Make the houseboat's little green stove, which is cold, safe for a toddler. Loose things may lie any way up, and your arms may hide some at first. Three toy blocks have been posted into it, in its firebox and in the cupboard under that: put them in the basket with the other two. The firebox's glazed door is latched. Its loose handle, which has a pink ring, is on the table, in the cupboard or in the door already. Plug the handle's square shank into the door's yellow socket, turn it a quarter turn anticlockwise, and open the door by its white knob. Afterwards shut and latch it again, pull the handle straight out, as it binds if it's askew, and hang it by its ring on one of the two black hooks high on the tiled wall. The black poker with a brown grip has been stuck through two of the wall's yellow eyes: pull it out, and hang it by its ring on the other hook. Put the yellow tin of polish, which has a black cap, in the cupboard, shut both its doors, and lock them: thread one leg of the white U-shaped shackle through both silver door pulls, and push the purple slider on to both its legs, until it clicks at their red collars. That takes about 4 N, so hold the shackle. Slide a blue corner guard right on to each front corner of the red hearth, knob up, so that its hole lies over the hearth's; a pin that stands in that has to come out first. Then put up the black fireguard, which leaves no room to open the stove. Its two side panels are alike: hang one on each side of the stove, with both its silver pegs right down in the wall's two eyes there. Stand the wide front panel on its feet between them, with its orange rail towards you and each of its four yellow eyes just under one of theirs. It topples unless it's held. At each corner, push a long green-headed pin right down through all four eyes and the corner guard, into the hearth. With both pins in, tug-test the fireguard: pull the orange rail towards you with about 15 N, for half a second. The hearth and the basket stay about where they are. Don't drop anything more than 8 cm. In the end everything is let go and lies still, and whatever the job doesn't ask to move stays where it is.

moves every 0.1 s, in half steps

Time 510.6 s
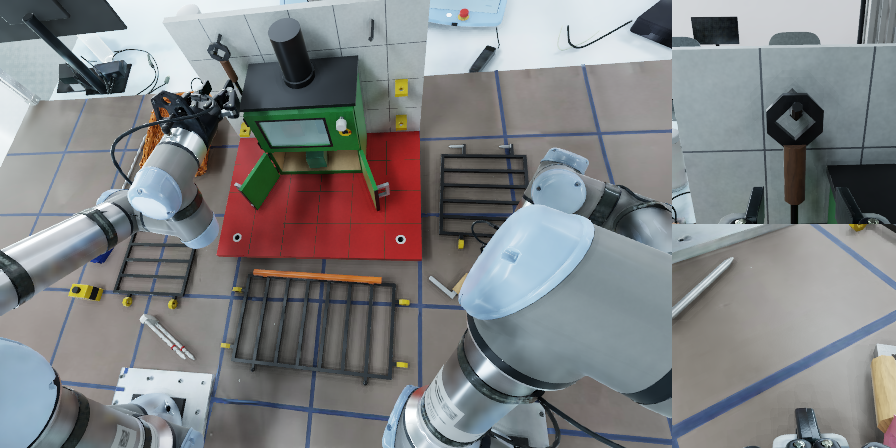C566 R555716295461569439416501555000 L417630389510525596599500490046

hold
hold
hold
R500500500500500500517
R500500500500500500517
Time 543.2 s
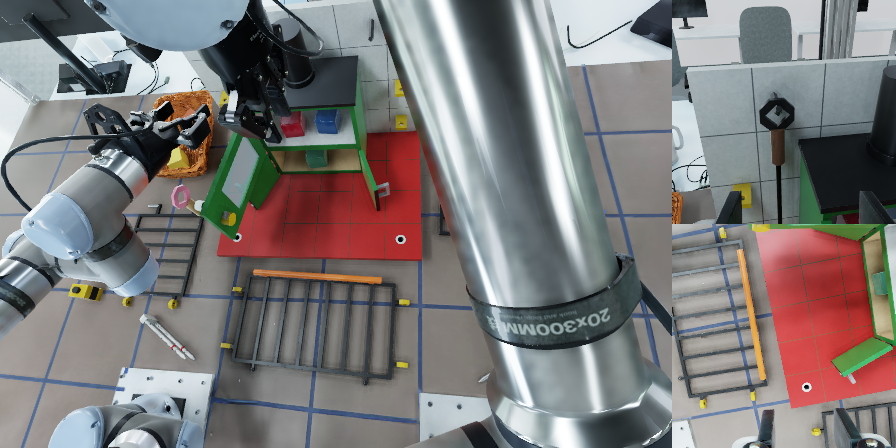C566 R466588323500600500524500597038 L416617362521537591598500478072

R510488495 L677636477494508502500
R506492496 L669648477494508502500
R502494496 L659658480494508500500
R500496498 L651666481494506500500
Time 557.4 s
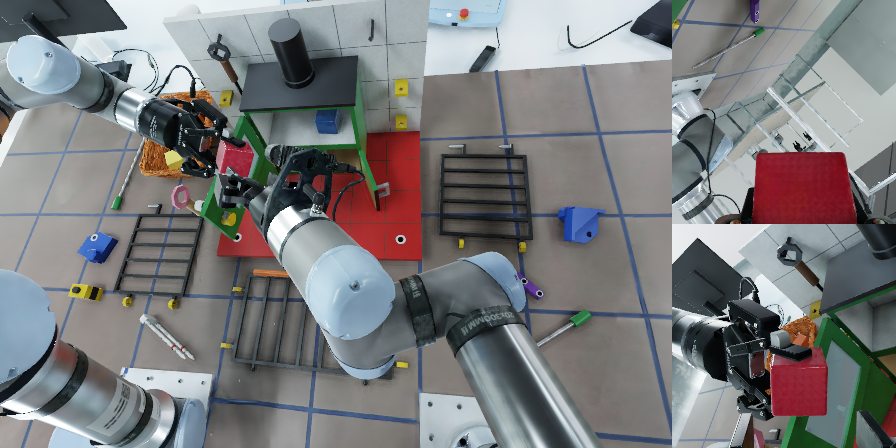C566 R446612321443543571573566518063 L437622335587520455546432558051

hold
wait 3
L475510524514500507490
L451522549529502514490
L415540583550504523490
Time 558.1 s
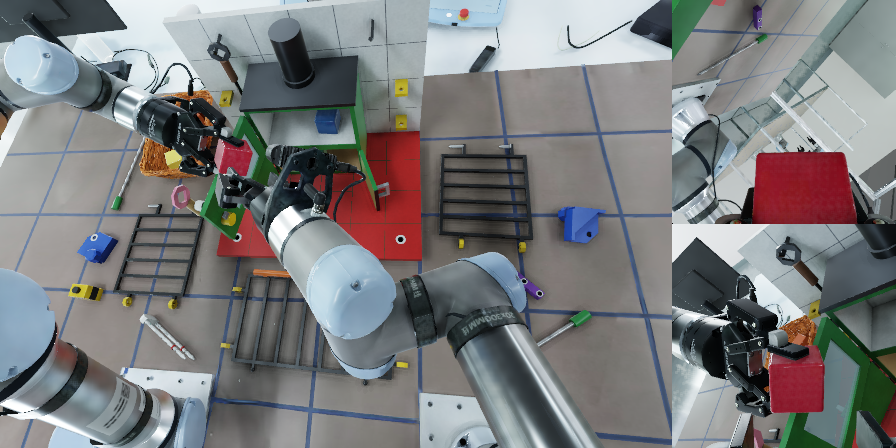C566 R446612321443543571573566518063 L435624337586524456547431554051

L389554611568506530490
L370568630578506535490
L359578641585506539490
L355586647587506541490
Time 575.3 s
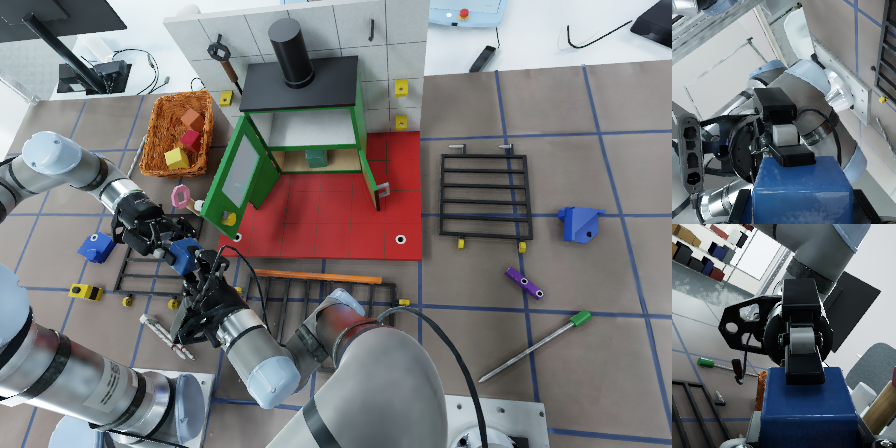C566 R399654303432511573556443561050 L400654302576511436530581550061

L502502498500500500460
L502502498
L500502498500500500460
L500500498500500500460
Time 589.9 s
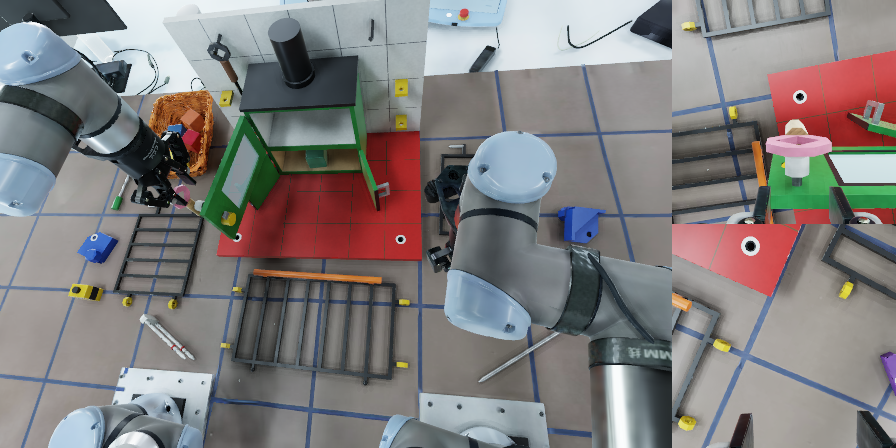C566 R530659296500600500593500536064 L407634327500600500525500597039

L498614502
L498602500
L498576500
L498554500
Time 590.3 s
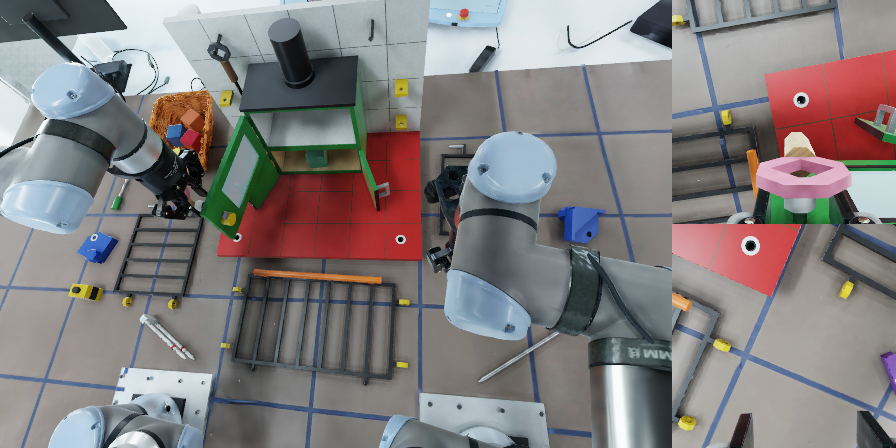C566 R530659296500600500593500536064 L407647327500600500525500597039

L500532500
L500518500
L500508500
L500504500
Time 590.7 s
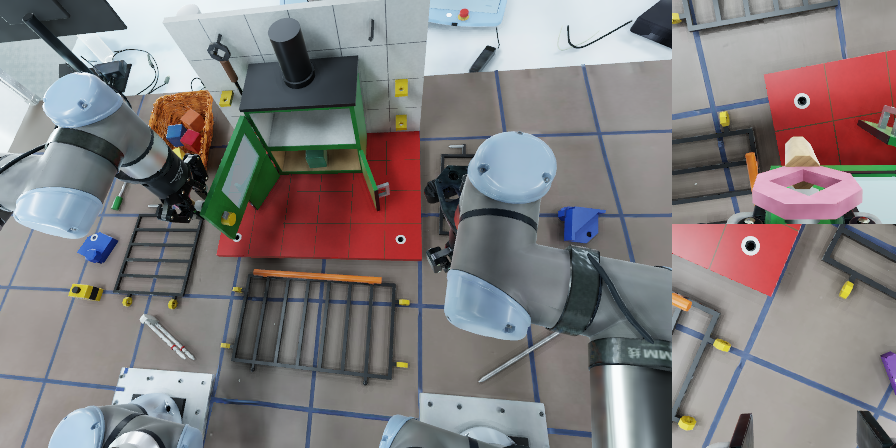C566 R530659296500600500593500536064 L407650327500600500525500597039

hold
hold
L500500502502500500462
L500500502502500500462
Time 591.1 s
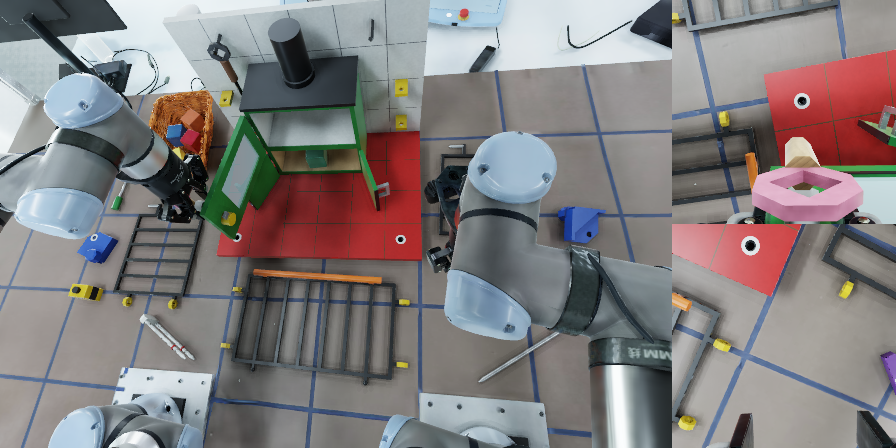C566 R530659296500600500593500535064 L407650327500600500525500597038

L500500500502500500462
hold
L500498500500500500478
L500498500500500500479
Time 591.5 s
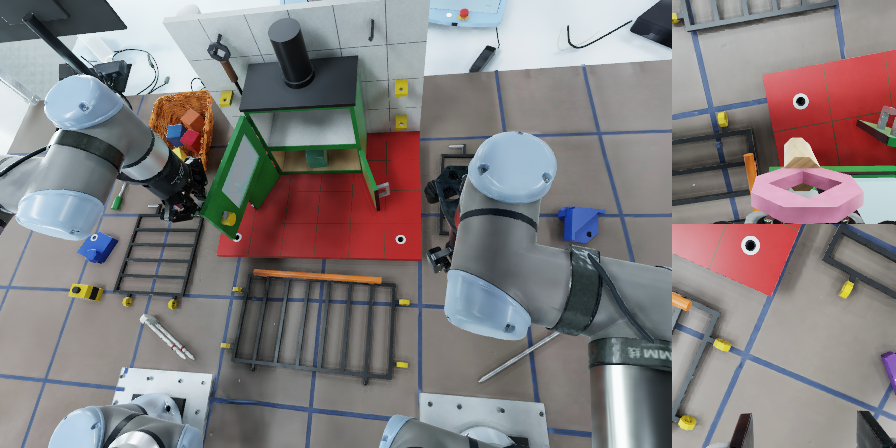C566 R530659296500600500593500535064 L407650327500600501525499597021

L500498500500500500479
L500498500500500500479
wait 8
L506498498500496500490
L514498495500492500490
L527498490500484500490
L541498487500478500490
L559498484500468500490
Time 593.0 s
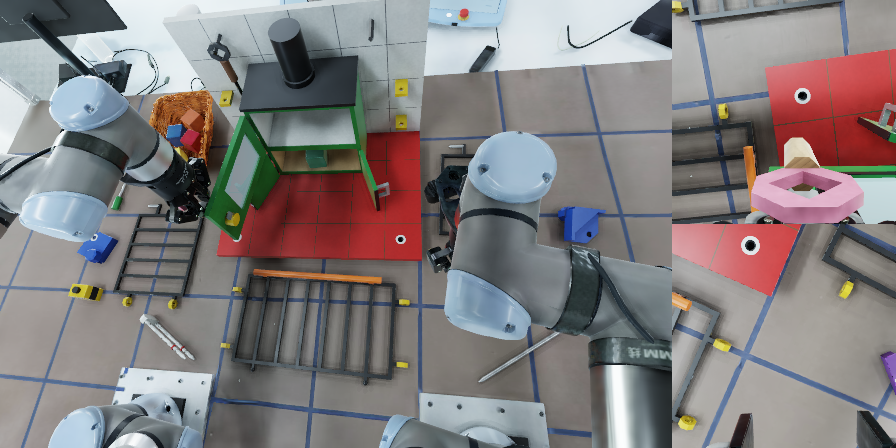C566 R530659296500600500593500535064 L410650326500600501519499598021

L575498483500460500490
L591498486500450500490
L605498487500444500490
L612498495500440500490
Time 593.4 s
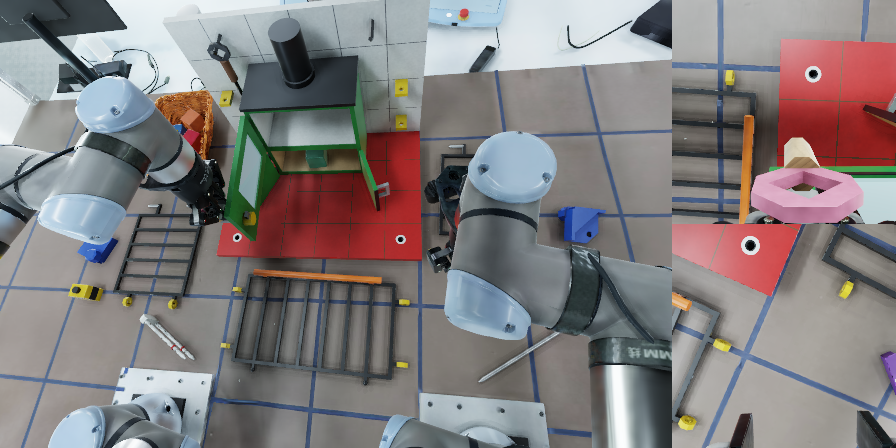C566 R530659296500600500593500535064 L420650324500600500500500600021

L618498501500438500490
L619498511500436498490
L619498517500436498490
L618498527500436498490
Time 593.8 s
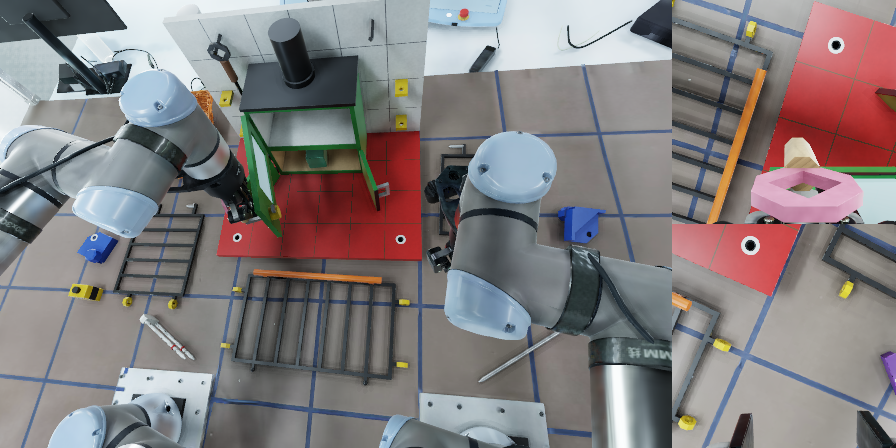C566 R530659296500600500593500535064 L434650324500600500474500596021

L618498533502434500490
L615498543502434500490
L613498549502434500490
L608498557502436500490
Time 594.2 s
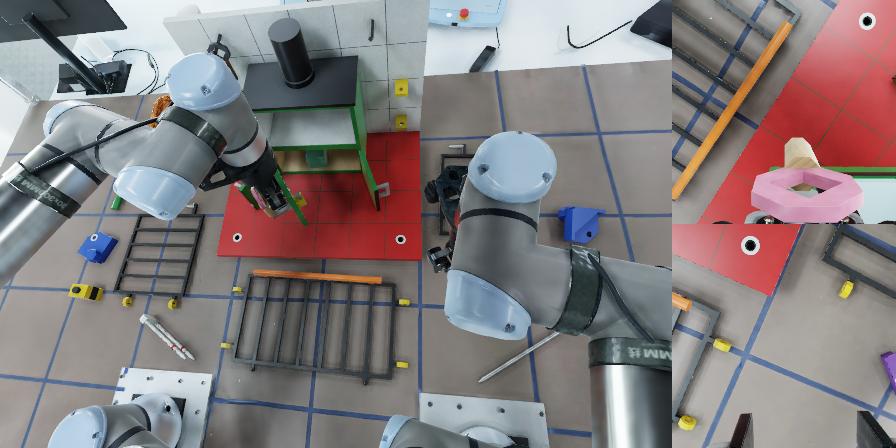C566 R530659296500600500593500535064 L448650329500600500448500586022

L604498564500436500490
L599498572500436500490
L595498578500436500490
L589498585502436500490
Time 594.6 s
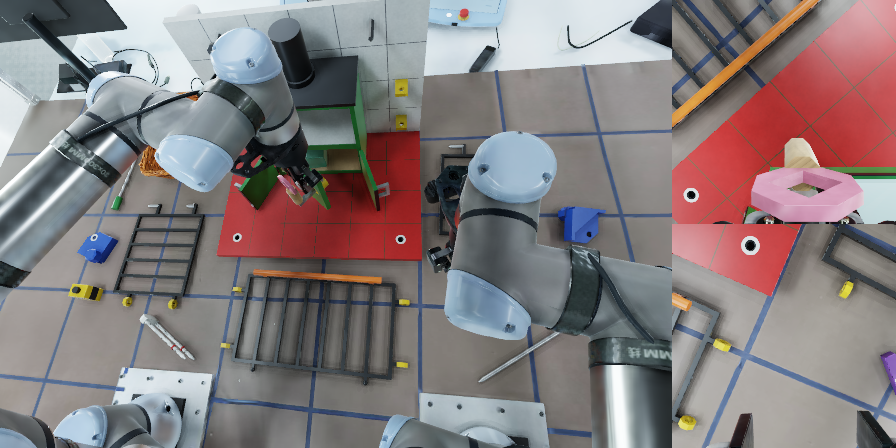C566 R530659296500600500593500535064 L460650337500600500428500569022

L584498587502436500490
L574498592502438500490
L568498592502440500490
L558498593502442500490
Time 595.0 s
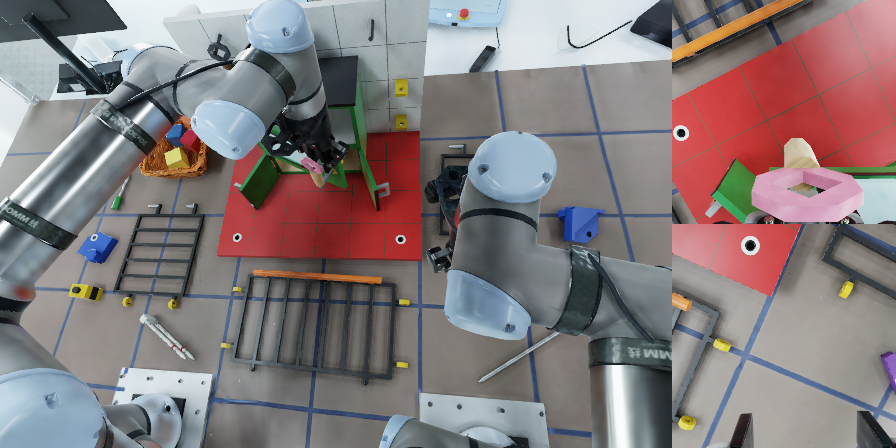C566 R530659296500600500593500535064 L469650347500600500412500548022

L552498593502444498490
L544498591500446498490
L538498592500448498490
L531498586500452498490
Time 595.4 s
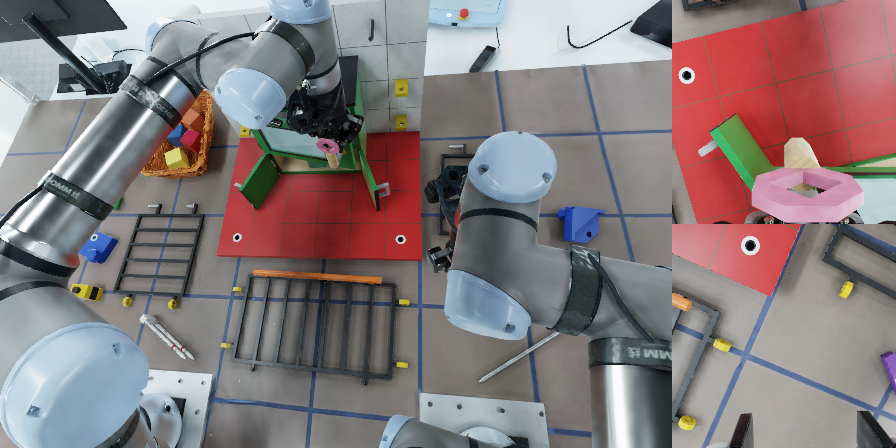C566 R530659296500600500593500535064 L475650358500600500404500527022

L525498581500456500490
L518498567500464500490
L513498553502472500490
L508498538502482500490
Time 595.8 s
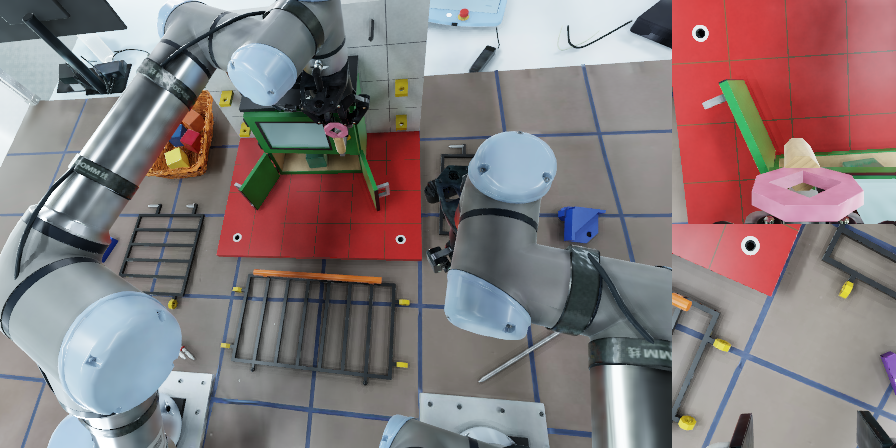C566 R530659296500600500593500535064 L477650366500600500401500511022

L505498524502488500490
L503498514502494500490
L502500508
L502500506
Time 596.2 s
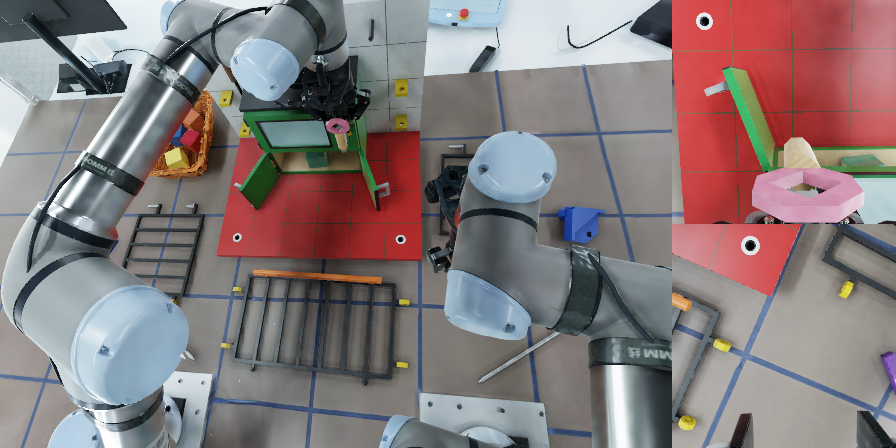C566 R530659296500600500593500535064 L478650368499600500400499508022

L502500504
L500500504
hold
L500498502500500498517
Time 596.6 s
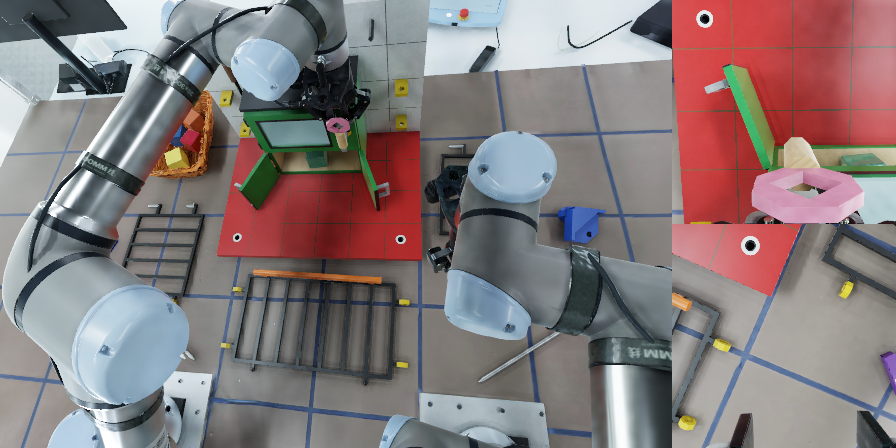C566 R530659296500600500593500535064 L478650368499600501400499507022

L500498502500500498517
L500498500500500500517
L500498500500500500517
L498472496498500500509
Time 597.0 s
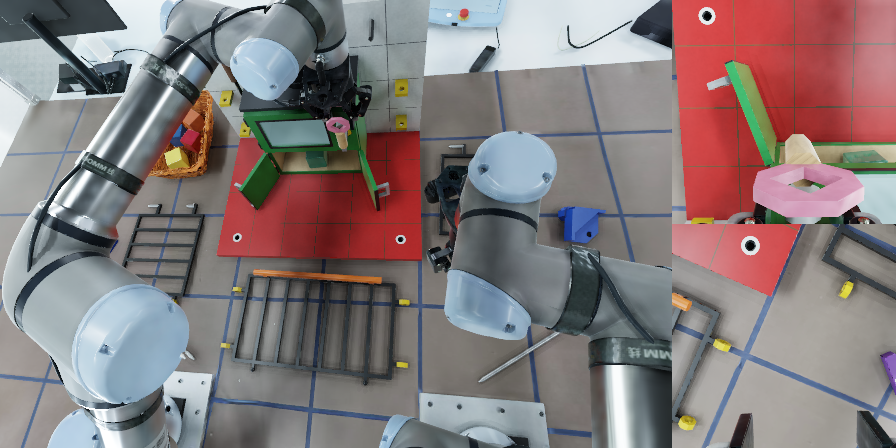C566 R530659296500600500593500535064 L478649369500600501400500507038

L498448496
L498408496
L500380496
L500400496
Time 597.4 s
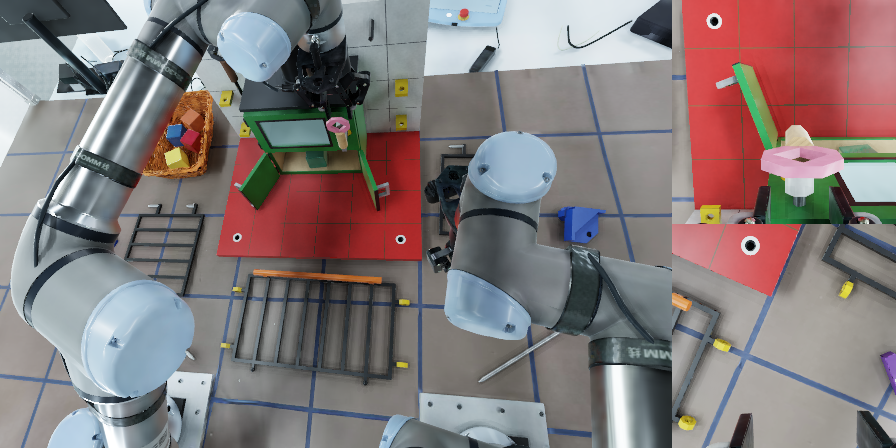C566 R530659296500600500593500535064 L478639369501600501400501507038

L500430496
L498462496
L498486496
hold
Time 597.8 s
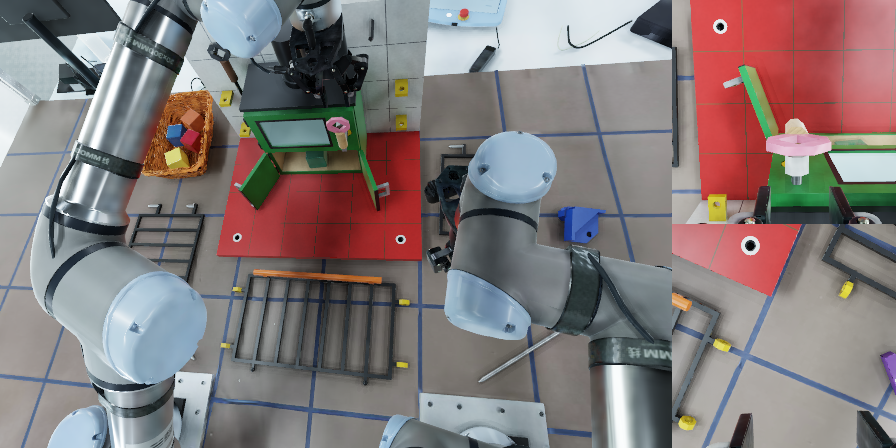C566 R530659296500600500593500535064 L478632368501600501400501507038

L500504498
L500506498
L500506500
L500506500
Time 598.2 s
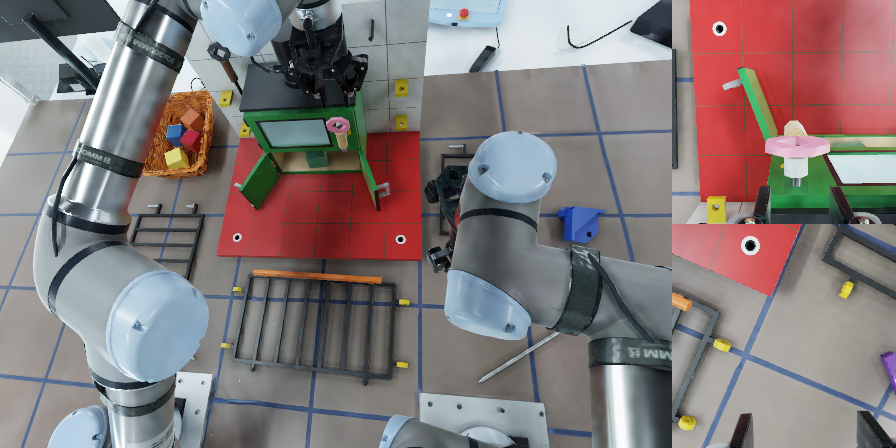C566 R530659296500600500593500535064 L478632368500600500400500507038

L500504500
hold
hold
hold
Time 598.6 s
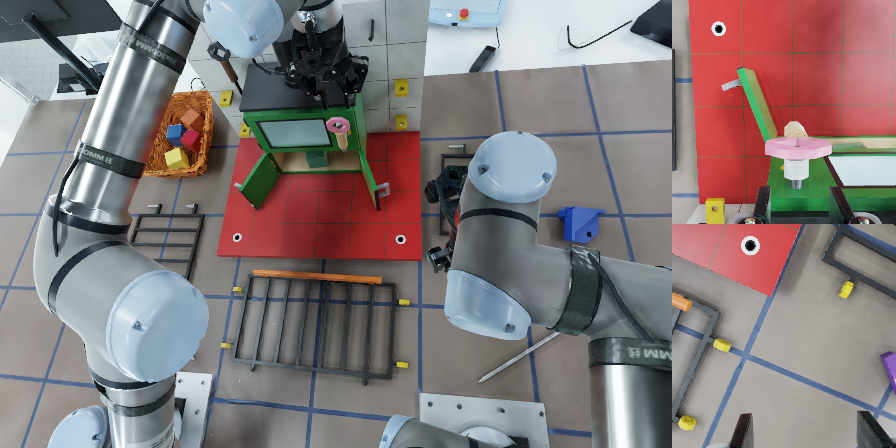C566 R530659296500600500593500535064 L478633368500600500400500507038

L500494500
L500494500
L500494500
L500496500
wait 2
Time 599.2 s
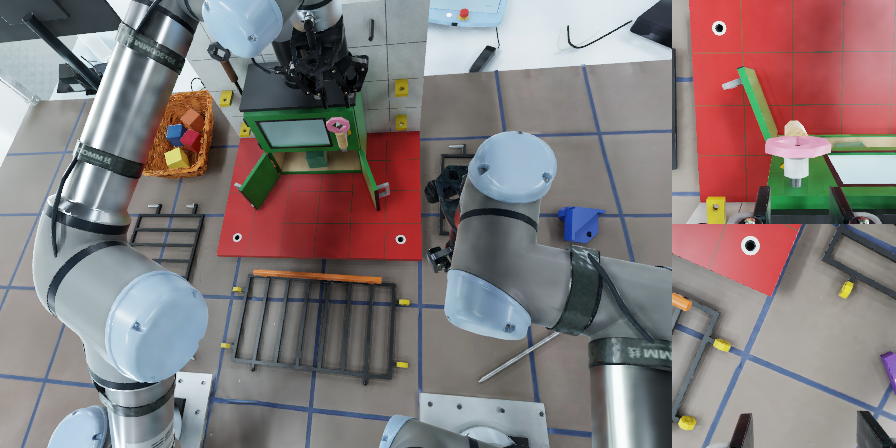C566 R530659296500600500593500535064 L478632368500600500400500507038

hold
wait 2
R471496524519500489500
R443488548539502478500
R407482576564504470494
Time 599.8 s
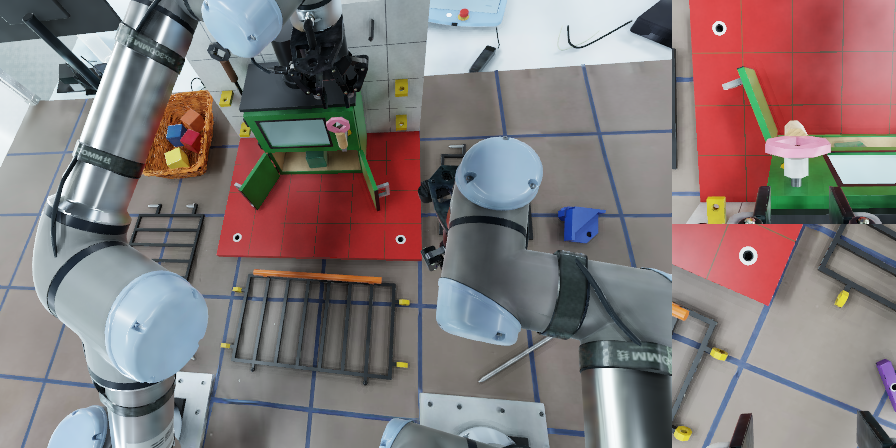C566 R528658299504600507593494535064 L478632368500600500400500507038

R380474596584508467494
R364470607599512474490
R355464611607514481490
R354464607610514495491
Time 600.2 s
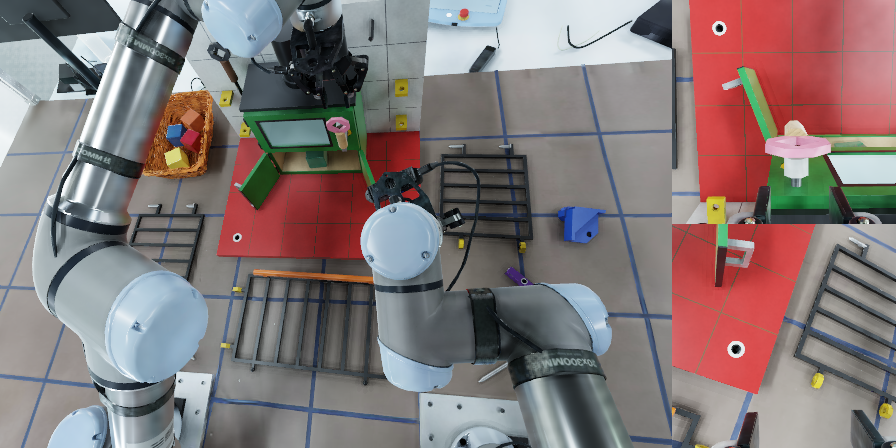C566 R513655312518589543592470524056 L478632368500600500400500507038

R356464601609514507492
R362466595603512520492
R367468588600510528493
R373468584595508538500
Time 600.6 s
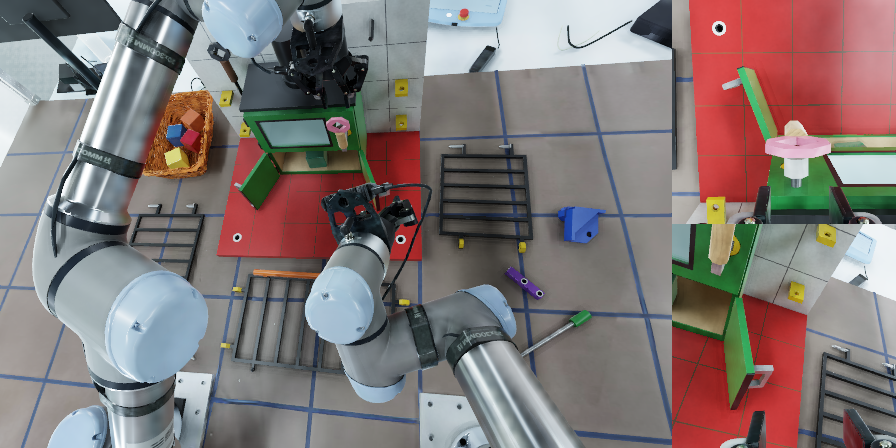C566 R496651325517563576595468505048 L478632368500600500400500507038

R375470582593508544500
R381472580587506553500
R385474577584504559500
R413480556561502546500
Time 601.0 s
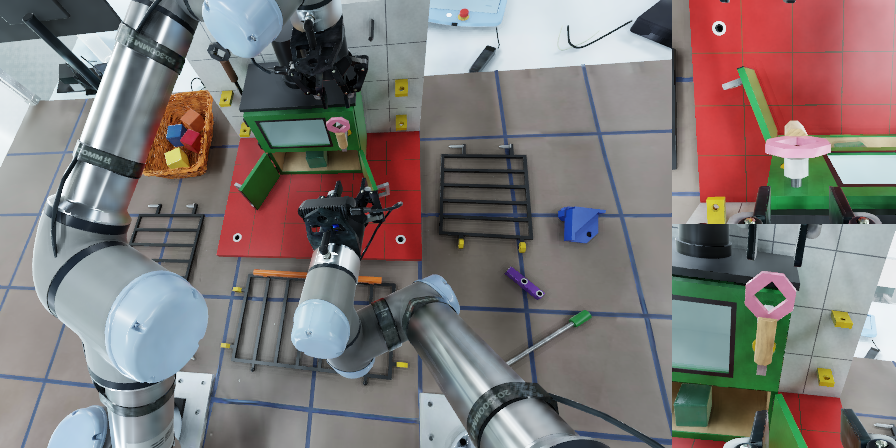C566 R481647335510533594599488494046 L478632368500600500400500507038

R442488536542500531500
R467496518523500519500
R484500507511500509500
R492500502504500504500
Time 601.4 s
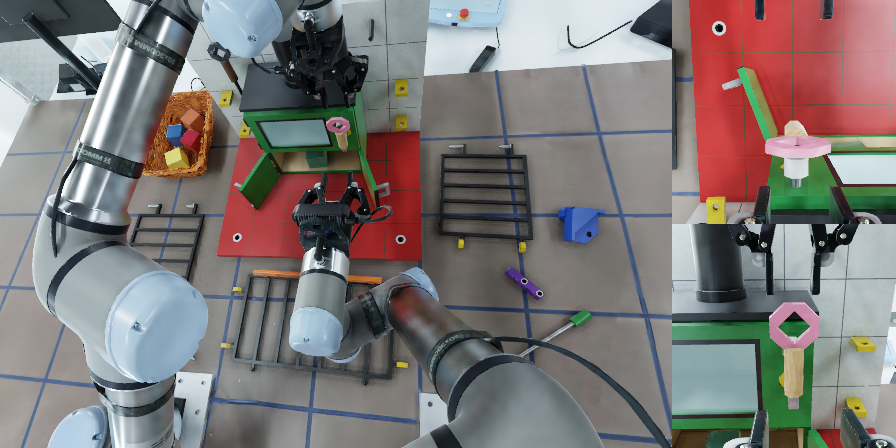C566 R476646339507521597600499493046 L478632368500600500400500507038

R496500502
hold
hold
hold
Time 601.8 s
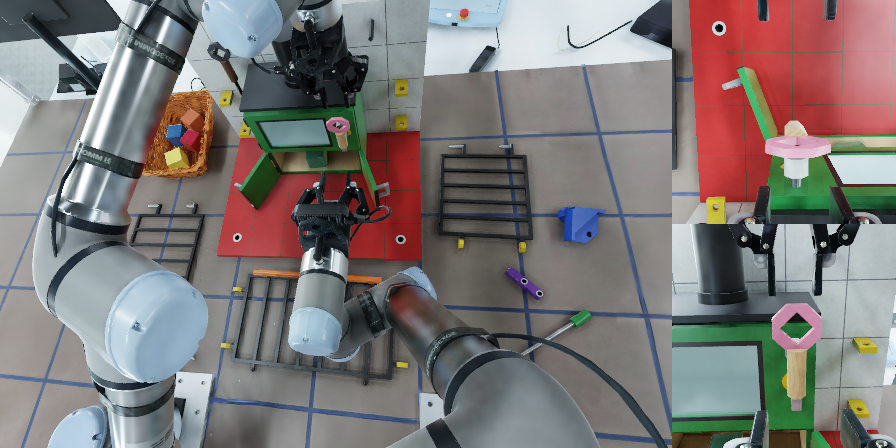C566 R476646339507521598600500493046 L478632368500600500400500507038

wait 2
R504508526500500500500
R505512552502500502500
R507520586
R509526612506500502500
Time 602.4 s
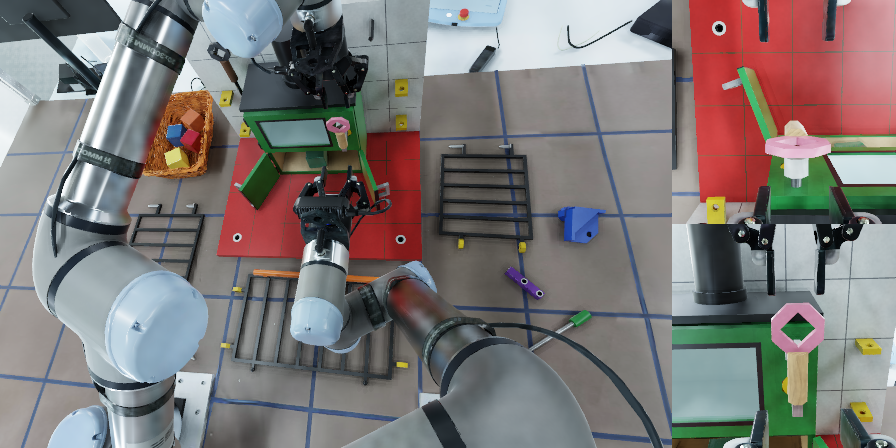C566 R476648344507521598600500493046 L478632368500600500400500507038

R509526612
R509524606
R508520590
R507518578
